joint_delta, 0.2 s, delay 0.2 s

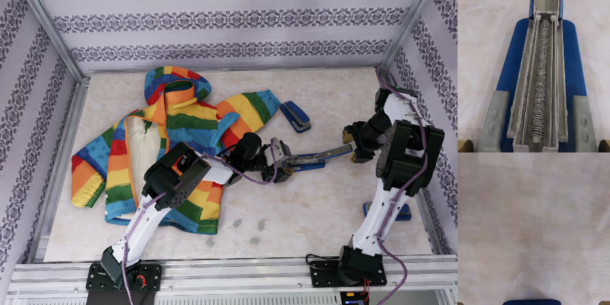R joints -19 121 94 -72 -17 64, 362 -371 48, -6 32 -95, -99 -12 3, 61. L joints -45 137 77 34 30 14, 340 -176 11, 16 -91 -38, -98 -18 1, 59. Camera -150 8 953, 49 1 -87, -2 -100 -1

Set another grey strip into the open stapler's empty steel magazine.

R596347525438591494501 L500499500492500502486
